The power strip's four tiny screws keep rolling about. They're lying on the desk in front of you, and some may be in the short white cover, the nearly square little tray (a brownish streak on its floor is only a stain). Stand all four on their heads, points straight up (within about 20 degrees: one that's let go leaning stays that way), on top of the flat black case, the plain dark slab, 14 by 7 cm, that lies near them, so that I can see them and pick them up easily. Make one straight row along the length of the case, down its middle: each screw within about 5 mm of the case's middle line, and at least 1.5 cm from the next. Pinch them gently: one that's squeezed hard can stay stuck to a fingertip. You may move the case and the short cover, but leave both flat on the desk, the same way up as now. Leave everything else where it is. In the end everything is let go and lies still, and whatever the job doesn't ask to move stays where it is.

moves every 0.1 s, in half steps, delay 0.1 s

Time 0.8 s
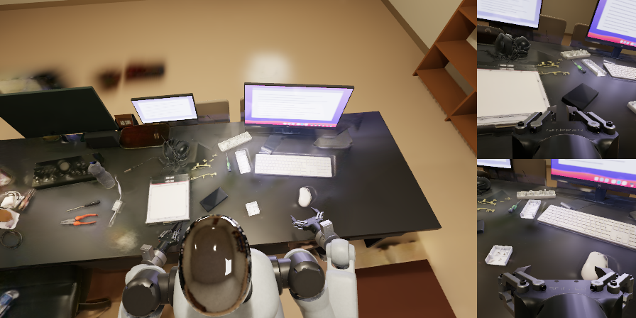C557 R568783359471557577594501535102e572745213 L429791349529546584595477479017e413740196

L606540516479510510500
L587532520482508513500e467558558
L568528519486508515500e466556561
L551530514487506516500
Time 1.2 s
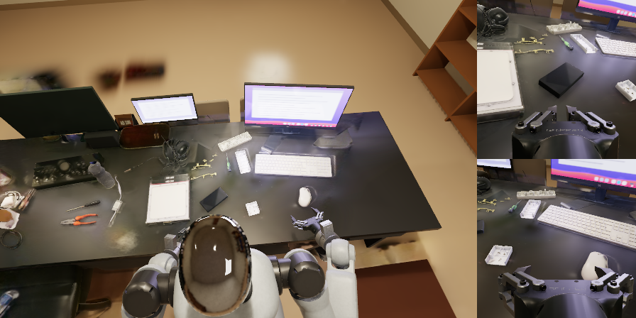C557 R568783359471557577594501535102e572745213 L448801352529560574596481477016e406750206

L540530511489504516500
L532530511491504516500
L526536508491504518500e384512627
L520536509491502518500e419514619
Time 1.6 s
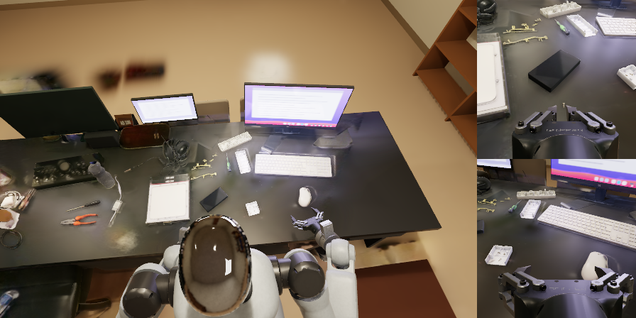C557 R568783359471557577594501535102e572745213 L455807354523569568597491477016e390756223

L516536511491502518500
L512528510494502511500
L505522507497502509500
L500514502e486500527
